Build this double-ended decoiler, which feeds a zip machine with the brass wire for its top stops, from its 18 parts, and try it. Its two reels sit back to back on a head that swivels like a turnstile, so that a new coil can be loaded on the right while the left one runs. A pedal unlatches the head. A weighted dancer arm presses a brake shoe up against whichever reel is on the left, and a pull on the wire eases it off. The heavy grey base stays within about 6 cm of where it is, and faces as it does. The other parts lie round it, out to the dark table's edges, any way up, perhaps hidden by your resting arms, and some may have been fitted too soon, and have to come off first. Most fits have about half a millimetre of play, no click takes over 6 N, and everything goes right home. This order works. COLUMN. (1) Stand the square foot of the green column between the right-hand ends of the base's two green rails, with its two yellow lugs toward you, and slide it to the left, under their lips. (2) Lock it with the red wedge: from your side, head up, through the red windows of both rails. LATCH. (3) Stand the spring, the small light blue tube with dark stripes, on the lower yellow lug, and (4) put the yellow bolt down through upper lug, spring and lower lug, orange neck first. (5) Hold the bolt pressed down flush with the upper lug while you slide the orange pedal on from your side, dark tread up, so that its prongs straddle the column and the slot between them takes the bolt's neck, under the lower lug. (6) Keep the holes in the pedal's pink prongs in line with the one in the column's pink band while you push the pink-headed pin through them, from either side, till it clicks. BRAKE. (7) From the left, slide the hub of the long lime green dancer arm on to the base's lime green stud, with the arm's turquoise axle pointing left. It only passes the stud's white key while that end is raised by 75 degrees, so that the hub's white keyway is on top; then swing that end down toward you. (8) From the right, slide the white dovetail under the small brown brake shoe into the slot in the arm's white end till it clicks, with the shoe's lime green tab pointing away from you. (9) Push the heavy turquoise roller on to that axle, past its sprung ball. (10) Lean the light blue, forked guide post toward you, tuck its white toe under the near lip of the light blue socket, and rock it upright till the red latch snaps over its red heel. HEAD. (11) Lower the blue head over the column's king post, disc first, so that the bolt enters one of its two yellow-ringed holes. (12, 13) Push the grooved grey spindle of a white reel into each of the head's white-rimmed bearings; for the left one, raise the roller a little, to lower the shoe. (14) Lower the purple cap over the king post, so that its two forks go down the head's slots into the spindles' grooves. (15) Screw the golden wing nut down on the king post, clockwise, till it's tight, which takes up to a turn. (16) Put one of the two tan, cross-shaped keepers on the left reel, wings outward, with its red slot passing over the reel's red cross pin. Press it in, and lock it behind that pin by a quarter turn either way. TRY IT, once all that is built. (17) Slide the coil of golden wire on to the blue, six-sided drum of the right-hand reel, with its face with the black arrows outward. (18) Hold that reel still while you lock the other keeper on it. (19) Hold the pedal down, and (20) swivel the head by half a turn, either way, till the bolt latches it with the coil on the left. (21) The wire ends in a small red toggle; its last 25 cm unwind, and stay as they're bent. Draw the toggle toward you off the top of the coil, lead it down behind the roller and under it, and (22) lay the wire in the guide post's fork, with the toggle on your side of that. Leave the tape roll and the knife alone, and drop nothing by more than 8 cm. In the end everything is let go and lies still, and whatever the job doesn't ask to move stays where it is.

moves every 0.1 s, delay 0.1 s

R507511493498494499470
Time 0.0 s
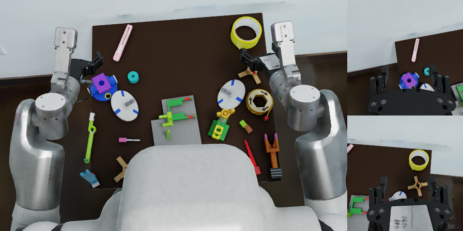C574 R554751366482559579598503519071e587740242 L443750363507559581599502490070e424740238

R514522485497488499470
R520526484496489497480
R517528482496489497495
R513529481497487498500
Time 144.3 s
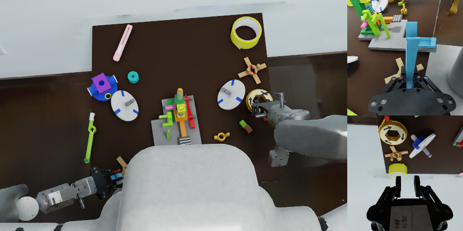C574 R560779339494587549401500488023e625678280 L464801294585538537532518407010e384704247

L526498499504503500491
L531502497505506501491
L540499497506507500491
L526499500504504500491
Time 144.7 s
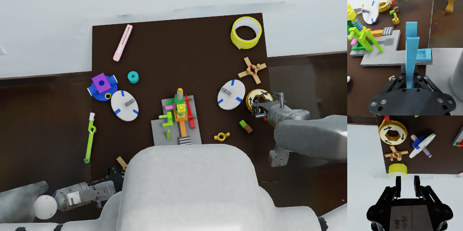C574 R560779339494587549401500488023e625678280 L476801293587537533525525406010e386708247

L525498501504503500491
L526500500505504501491
L529497499505504499491
L522498500504503500491
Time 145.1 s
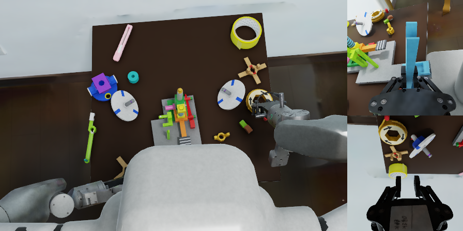C574 R560779339494587549401500488023e625678280 L487801293588536530519531407010e389713248

L518499500503503500491
L512499500
L509502499501501500491
L508504498501501501491
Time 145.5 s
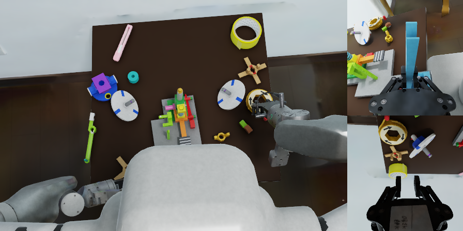C574 R560779339494587549401500488023e625678280 L493801293589535528516535408010e391716249

L508504498501501500491
L507504498501501500491
L507505498501502500491
L507505498
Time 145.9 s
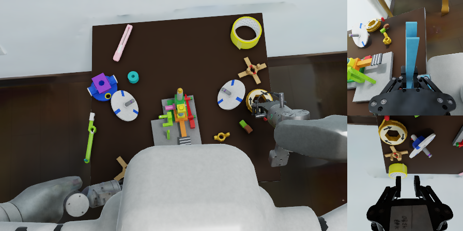C574 R560779339494587549401500488023e625678280 L495802292589535528514537408010e393717249

L506504499501501500491
L503502499
L501502499
hold
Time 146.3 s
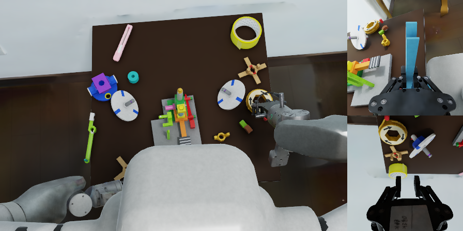C574 R560779339494587549401500488023e625678280 L497803292590535527513538408010e394719250

hold
hold
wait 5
L500503501500501501491
L499506501
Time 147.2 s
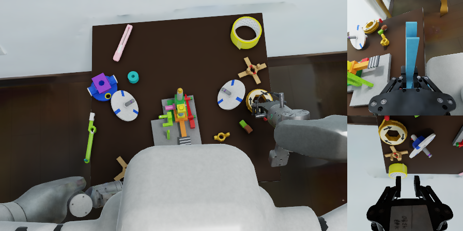C574 R560779339494587549401500488023e625678280 L497804292590535527513537408010e394719250

L499505500
L500505499500501501491
L500506499
L500506499
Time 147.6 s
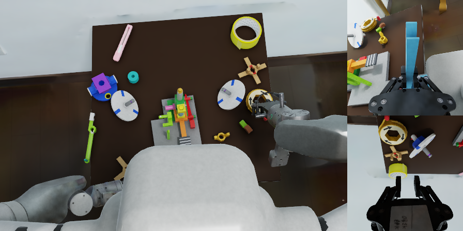C574 R560779339494587549401500488023e625678280 L497806292589536526511538408010e395720251

L500506499499501500491
L500504497494501499491
L500502496490500499491
L500501498494500499491
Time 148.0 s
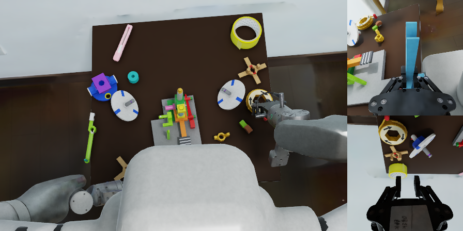C574 R560779339494587549401500488023e625678280 L497808291590537523511532406010e396721251

hold
hold
hold
L500500501495500500491
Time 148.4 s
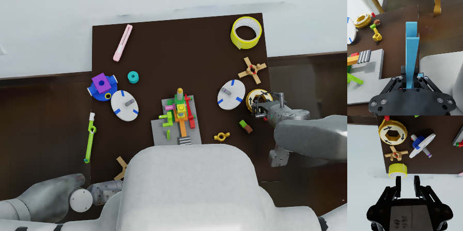C574 R560779339494587549401500488023e625678280 L497808291590537522511529405010e396721252

L499500503489500499491
L499501505487501499491
L500501505488501498491
L500502505488501498491
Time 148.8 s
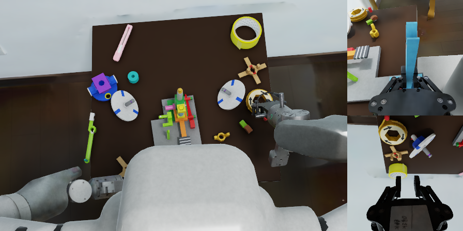C574 R560779339494587549401500488023e625678280 L497809293591538515512511401010e396721254

L500503505487501499491
L500502504493500500491
hold
hold
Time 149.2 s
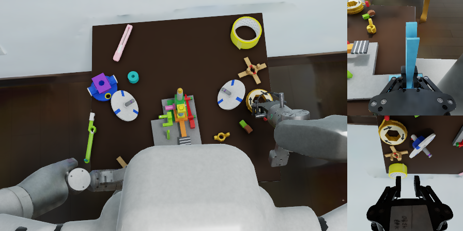C574 R560779339494587549401500488023e625678280 L497809294592538510511500401010e397722256

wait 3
L500500500500500500514
L500500500500500500513
L500500500500500500510
hold
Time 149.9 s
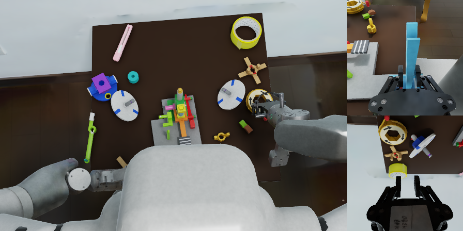C574 R560779339494587549401500488023e625678280 L497809294592538511512500401021e397721256

hold
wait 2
L487494499
L474489498
L467490501506501503507
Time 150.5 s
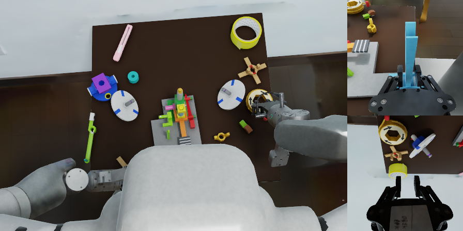C574 R560779339494587549401500488023e625678280 L494808293592538510511500401021e396720256

L469492504511503506507
L477495506513504508500
L483498509515504510500
L487499509515504510500
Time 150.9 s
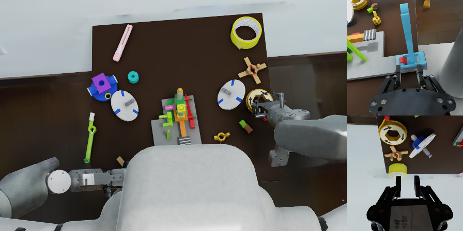C574 R560779339494587549401500488023e625678280 L482807295587548513504519402027e389712254

L486499508515505510500
L486500508515505510500
L486499509514505510500
L487499508514506510500
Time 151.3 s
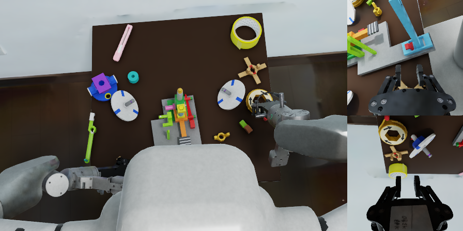C574 R560779339494587549401500488023e625678280 L476808297580557518494537407027e386708253

L487499509514507510500
L487500508513507510500
L486500509513507511500
L486500508513507511500
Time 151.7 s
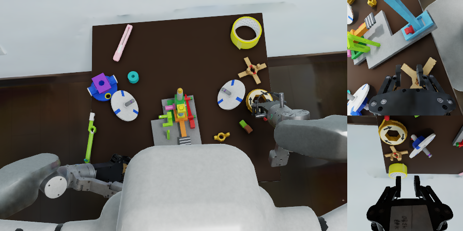C574 R560779339494587549401500488023e625678280 L470808301572566522477553418027e384704252

L487500507513507511500
L487500505512508511500
L488500505511508511500
L487501506511508512500
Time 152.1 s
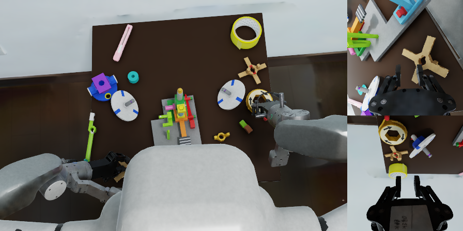C574 R560779339494587549401500488023e625678280 L464809304562573528458561433027e383701252

L487501506511509512500
L487501506510509512500
L486501506510509513500
L487500506509509513500
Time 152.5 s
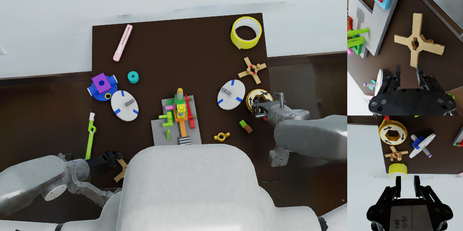C574 R560779339494587549401500488023e625678280 L457810307550580533436560452027e382699252

L487501506509509512500
L487501506509509512500
L486502505508509513500
L487501506508510513500
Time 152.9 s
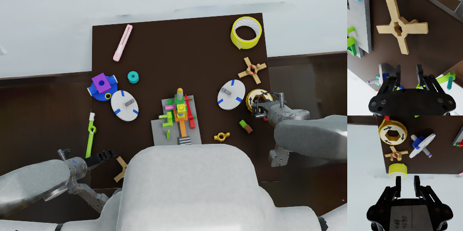C574 R560779339494587549401500488023e625678280 L452811310540584537421552467027e381698252

L487501506508510514500
L487501506507510514500
L489501506507510513500
L489501506506510513500
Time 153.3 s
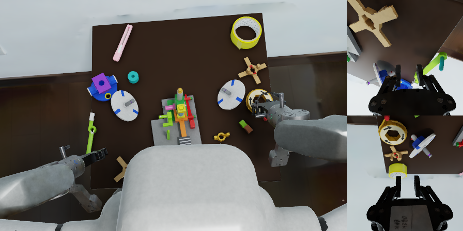C574 R560779339494587549401500488023e625678280 L445812313527587542408536485027e382697253

L489501505506510514500
L490501506505510513500e501504499
L493502503503508510500
L493501503503506508500
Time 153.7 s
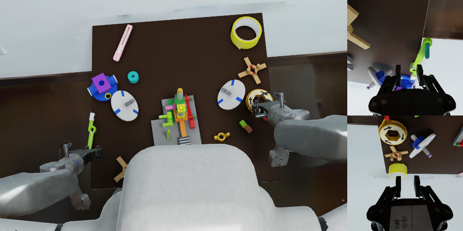C574 R560779339494587549401500488022e625678280 L440812315516588546401517501027e382698253

L496501501501503505500
L496501500501503504500
L495501502502504506500
L493502502502504507500
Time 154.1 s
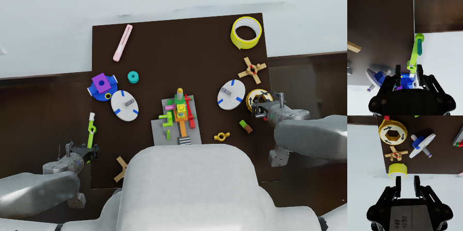C574 R560779339494587549401500488022e625678280 L438812316511587548401508508027e382699254

L495502502502505507500
L496501501501504505500
hold
hold
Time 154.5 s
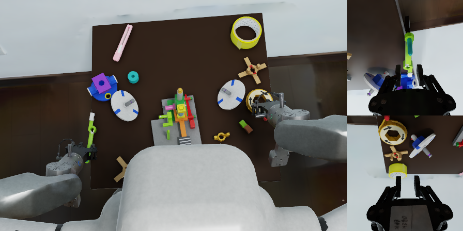C574 R560779339494587549401500488022e625678280 L436813317507587549401500513027e383700254

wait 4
L500508504
L501514508
L502513508
L502511506
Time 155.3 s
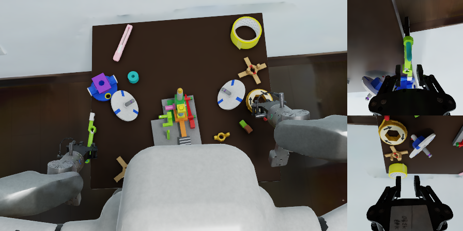C574 R560779339494587549401500488022e625678280 L435816319506587549401500514027e384702256

L501509506
L501508505
L501507505
L502506504
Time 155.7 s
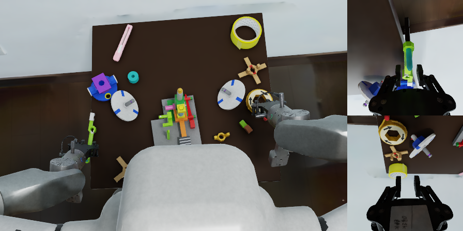C574 R560779339494587549401500488022e625678280 L436820321506587549401500514027e386705257

L502505504
L502506504
L501504504
L501502502500500500473
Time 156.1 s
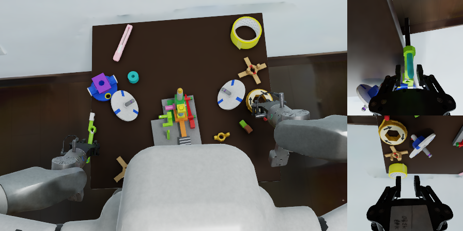C574 R560779339494587549401500488022e625678280 L436822322506587549401500514027e387707258

L501500501500499500473
L501500501500499500484
L501500501500500499489
L501500500500500499489
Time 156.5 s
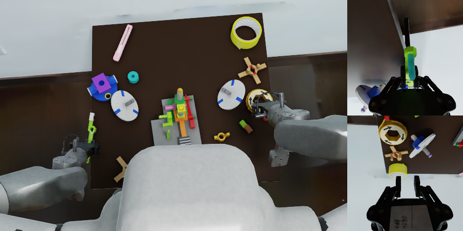C574 R560779339494587549401500488022e625678280 L436823322506587549401500514011e387707258

L500500500500500500489
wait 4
L501488500499497495490
L502476501498494490490
L503474503497491487490
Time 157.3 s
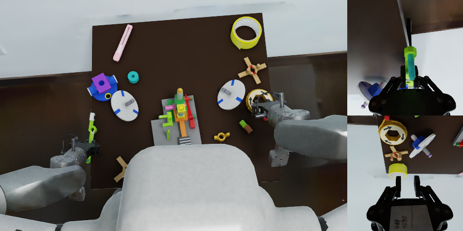C574 R560779339494587549401500488022e625678280 L437820322510588547401505510011e386705257

L504476504497490485490
L505478504497490485490
L505479503496490485490
L507480502495490485490
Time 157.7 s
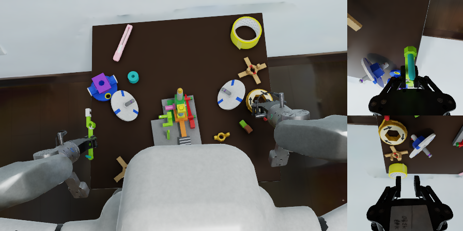C574 R560779339494587549401500488022e625678280 L440810323524586545405530492011e382698254

L507480502494490485490
L509481502494491485490
L509481503494491485490
L511482504493491485490
